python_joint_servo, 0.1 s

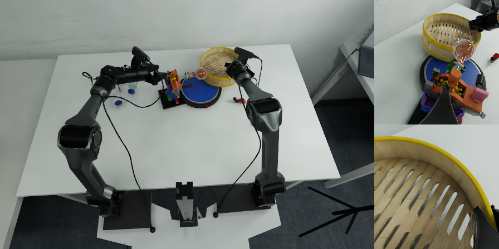R joints 8 130 -104 -45 41 69, 579 -305 92, 60 -37 -71, -53 -85 0, 10. L joints -7 105 -86 -67 48 78, 464 80 241, 47 -75 -47, -81 -58 12, 55. Camera -144 -4 924, 46 -1 -89, -6 -100 -1
right.servo_j([0.140, 2.264, -1.818, -0.781, 0.719, 1.211])
right.gripper.move(0.010)
left.servo_j([-0.126, 1.831, -1.493, -1.176, 0.835, 1.368])
left.gripper.move(0.055)

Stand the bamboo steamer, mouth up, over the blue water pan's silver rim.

right.servo_j([0.159, 2.246, -1.783, -0.802, 0.719, 1.248])
right.gripper.move(0.000)
